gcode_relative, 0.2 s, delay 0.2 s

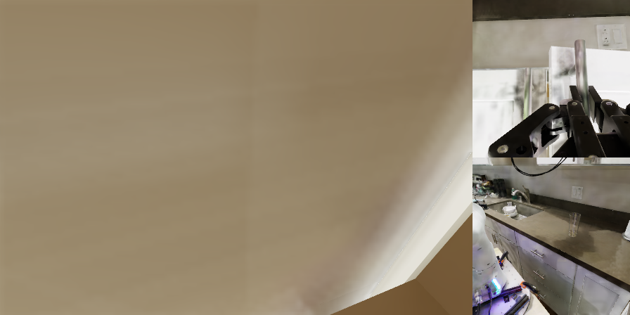R 555 -11 513, 81 9 -58, -11 99 0, 13. Camera 294 -947 997, 14 81 -58, 99 -17 0

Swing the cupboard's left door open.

G91 G1 X-27.6 Y7.7 Z-0.1 A0.0 B-0.3 C-0.4 S0.0
